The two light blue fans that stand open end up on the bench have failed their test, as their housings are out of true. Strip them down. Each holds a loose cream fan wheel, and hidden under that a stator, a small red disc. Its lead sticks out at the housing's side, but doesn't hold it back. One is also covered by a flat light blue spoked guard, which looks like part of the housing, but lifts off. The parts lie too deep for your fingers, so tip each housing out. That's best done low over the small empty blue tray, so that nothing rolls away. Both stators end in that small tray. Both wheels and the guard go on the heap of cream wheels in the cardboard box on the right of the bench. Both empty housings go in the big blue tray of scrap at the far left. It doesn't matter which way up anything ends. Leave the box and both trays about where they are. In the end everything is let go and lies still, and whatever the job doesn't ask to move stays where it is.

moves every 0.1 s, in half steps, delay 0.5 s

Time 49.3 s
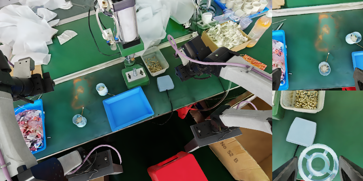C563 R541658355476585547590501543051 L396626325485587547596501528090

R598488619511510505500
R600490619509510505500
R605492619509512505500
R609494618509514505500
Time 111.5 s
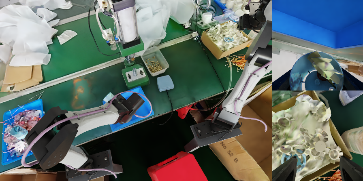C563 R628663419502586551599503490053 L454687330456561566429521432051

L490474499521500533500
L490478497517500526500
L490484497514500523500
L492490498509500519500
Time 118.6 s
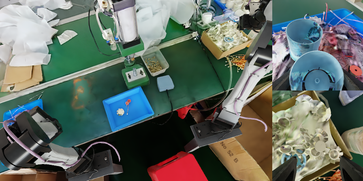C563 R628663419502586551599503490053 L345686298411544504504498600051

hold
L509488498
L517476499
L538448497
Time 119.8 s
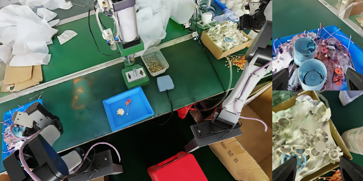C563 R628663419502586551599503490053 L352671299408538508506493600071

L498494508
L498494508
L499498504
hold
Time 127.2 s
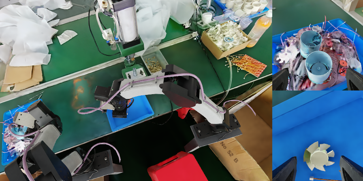C563 R459695320482598500506501600053 L355671297410544504503498600071

hold
hold
hold
hold
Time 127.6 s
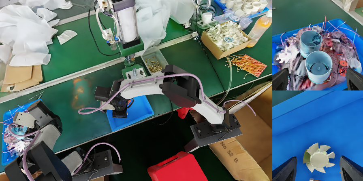C563 R459696320481598500506501600053 L355671297410544504503498600071

R500498500500500500495
R500498500500500500495
R500498500500500500490
R500498500500500500490
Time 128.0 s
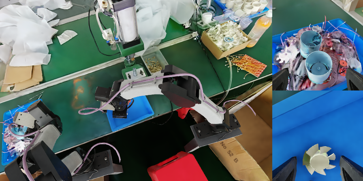C563 R459697320481598500506501600053 L355671297410544504503498600071

R500498500500500500490
R500498500500500500490
R500498500500500500490
R500498500500500500490
R500498500500500500495
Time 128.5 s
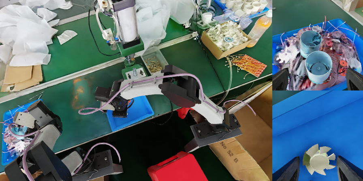C563 R459697320481598500507501600044 L355671297410544504503498600071

R498498499502500501495
R498490499502500501495
R500482500502498501505
R501458502
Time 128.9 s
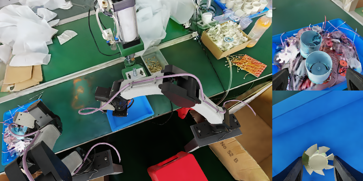C563 R459697320481598500507501600037 L355671297410544504503498600071

R503434503
R503416505
R501404504
R503410503
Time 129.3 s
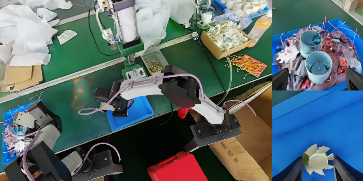C563 R459697320481598500506501600037 L355671297410544504503498600071

R505420504
R505438504
R503452505
R501458504
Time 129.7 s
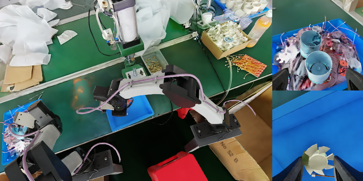C563 R459693320483599499506502600037 L355671297410544504503498600071

R498460506502500507500
R496460505502500507500
R496460507502500507500
R494462507502500507500
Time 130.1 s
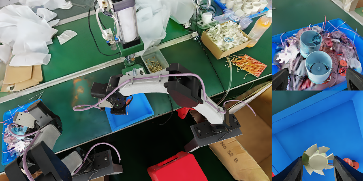C563 R459687320484599499506502600037 L355671297410544504503498600071

R494472505502500507500
R499486504
hold
R502510501
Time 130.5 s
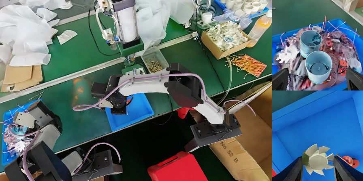C563 R460686320484599499506502600037 L355671297410544504503498600071

R502510501
R502510499
R502510501
R502510499
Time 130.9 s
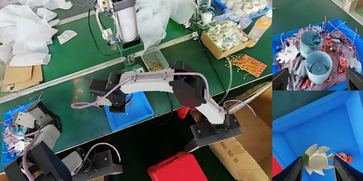C563 R459681320480598500506501600037 L355671297410544504503498600071

R502510501
R502510499
R502508501
R502506501
R500506500
R501504498
R500504500
R500504500
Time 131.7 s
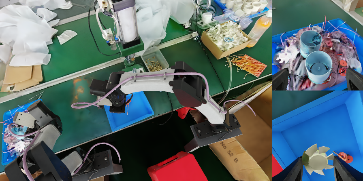C563 R459681320481598500506501600037 L355671297410544504503498600071

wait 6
R516500503500504500500
R532496503500508500500
R576482510502520501500
R606448517503532509500
R624418531508542517500
R625408543510548522500
R625424551511548520500
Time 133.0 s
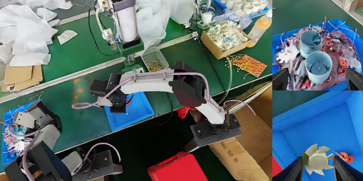C563 R461683319483598500506502600037 L355671297410544504503498600071

R630444555510548515500
R631458564509548511500
R630460570508548509500
R627462579508546509500
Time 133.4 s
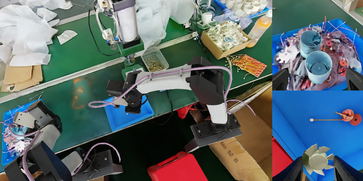C563 R481681320486599501519502598037 L355671297410544504503498600071

R630468582508544507500
R631474587507540504500
R628478590506536502500
R622482596505532504500
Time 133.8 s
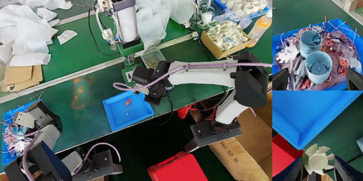C563 R504673329482598508542500591037 L355671297410544504503498600071

R619484598505528504500
R615482599505526506500
R609480603507524506500
R603478610508524507500
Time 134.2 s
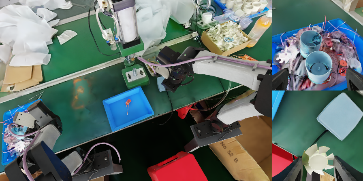C563 R525669344482597516566499575037 L355671297410544504503498600071

R603478612508526507500
R603476616510526507500
R605476619510528507500
R607476619513530506500
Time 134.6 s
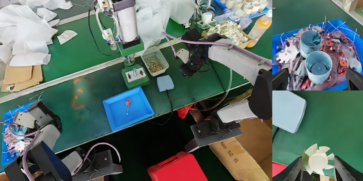C563 R548669361487597520582499558037 L355671297410544504503498600071

R607476617511530505500
R609476618511532505500
R612476616509534505500
R605482604507532506500
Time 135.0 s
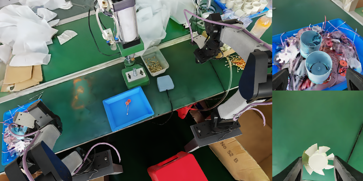C563 R567668378490597523591500541037 L355671297410544504503498600071

R598488592505532506500
R568504560502524507500
R542516533500516506500
R521524513500508506500
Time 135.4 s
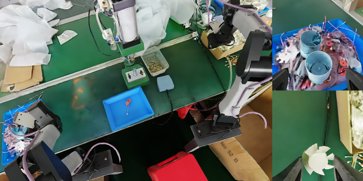C563 R587667398494596528597500523037 L355671297410544504503498600071

R514524515503504505500
R514520517505504504500
R516520517506504502500
R513518512
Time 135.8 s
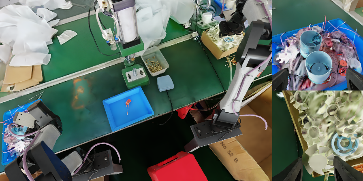C563 R603667413498595532600500509037 L355671297410544504503498600071

R510514509
R508508509
R507504506
R505502506
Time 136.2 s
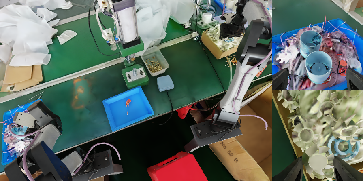C563 R605672413497595530600501507037 L355671297410544504503498600071

R505502506
R505502504
R503502503
hold
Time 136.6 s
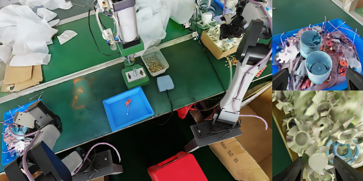C563 R606674414497595531600501506037 L355671297410544504503498600071

hold
hold
hold
hold
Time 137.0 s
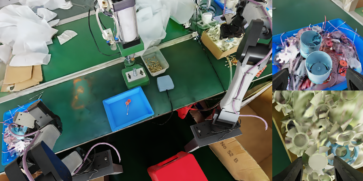C563 R606674415497595532600501506037 L355671297410544504503498600071

R500500500500500500516
R500500500500500500516
R500500500500500500511
hold
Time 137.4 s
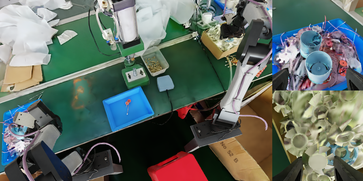C563 R606674415497595532600502506037 L355671297410544504503498600071

hold
hold
R495476494
R490452491
